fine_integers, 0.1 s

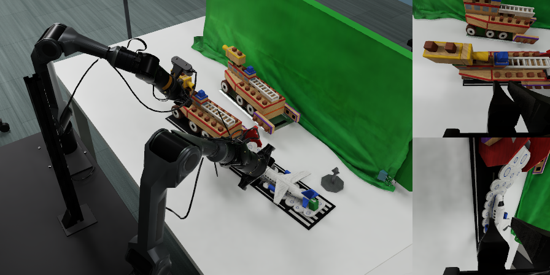R 433 -195 65, 63 8 -77, 77 11 63, 40. L 361 130 148, 57 8 -82, 13 -99 0, 24. Camera -192 -832 994, 41 62 -67, 84 -55 0
43291,-19540,6465,17068,19578,6883,3974,36128,13003,14781,-29527,-2005,-9338,2402

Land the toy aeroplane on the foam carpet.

43653,-19330,7312,16868,19497,7223,3878,36127,13003,14771,-29524,-2008,-9339,2436
